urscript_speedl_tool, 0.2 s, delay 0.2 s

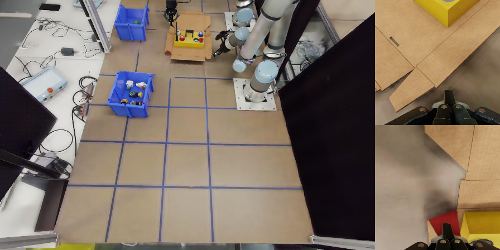R -93 957 1349, -2 87 -50, 100 -1 -5, 0. L 231 994 1089, -38 85 35, 73 5 68, 0. Camera 1020, 3 89 46, 100 -3 0

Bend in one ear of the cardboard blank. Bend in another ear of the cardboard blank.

speedl(in_tool([-0.014, -0.009, -0.032, -0.02, 0.01, -0.05]), a=5) # right
rq_move(255) # right
speedl(in_tool([0.003, -0.004, 0.006, 0.00, 0.00, 0.00]), a=5) # left
rq_move(255) # left
